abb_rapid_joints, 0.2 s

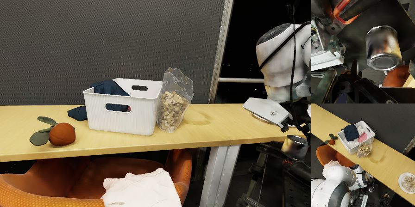R joints 32 20 -49 -154 -31 150 143, 285 -203 70, -36 -42 -84, 76 -65 0, 81. Camera 346 421 292, 62 -72 -31, -74 -67 6
MoveAbsJ [32.0,20.1,-49.1,-154.0,-30.8,150.0,143.0], vmax, fine, tool0;
g_MoveTo 81.0;

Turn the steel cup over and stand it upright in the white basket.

MoveAbsJ [28.3,26.8,-45.0,-152.4,-28.1,154.0,142.3], vmax, fine, tool0;
g_MoveTo 81.1;
